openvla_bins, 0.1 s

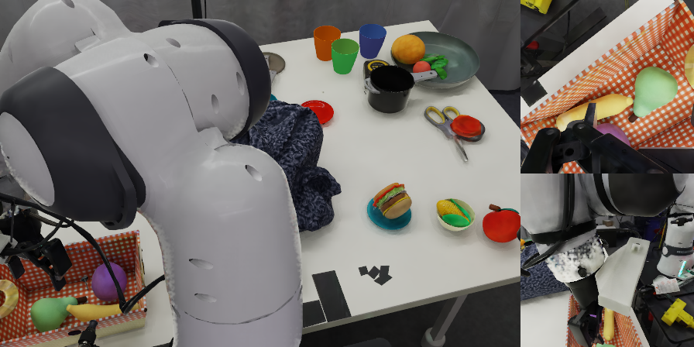R -378 187 924, 8 83 55, -92 -15 36, 88. Camera 965, 0 -66 -75

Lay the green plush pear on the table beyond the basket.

127 127 129 129 137 139 255
